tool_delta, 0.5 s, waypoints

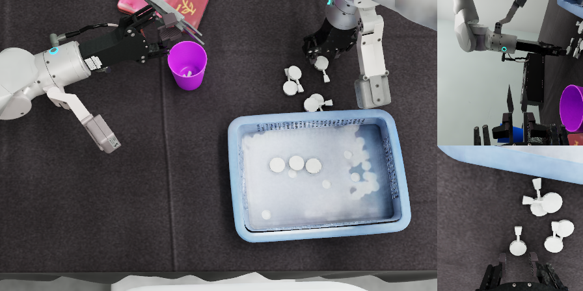R 202 817 375, 1 100 0, -97 1 -25, 34. L -56 697 362, 93 -7 35, 12 99 -12, 27. Camera 846, 2 97 25, 100 -2 0

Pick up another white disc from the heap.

R502500515500501501499 L500500500500500500498
